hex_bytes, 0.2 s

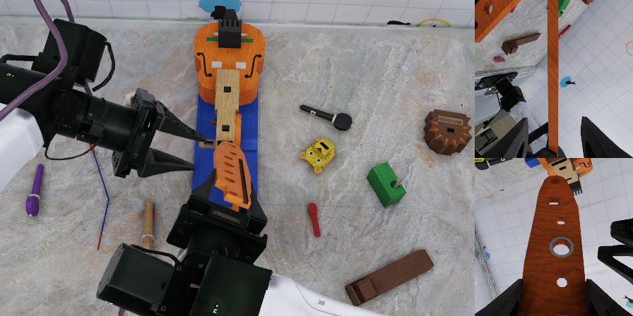R 4 579 266, 18 29 94, -93 -27 26, 45. L -46 590 320, 89 45 -6, 38 -65 66, 38. Camera 841, 2 88 47, 100 -2 0

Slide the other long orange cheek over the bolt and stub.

8027FD805800800800FFF80080080080080080093F
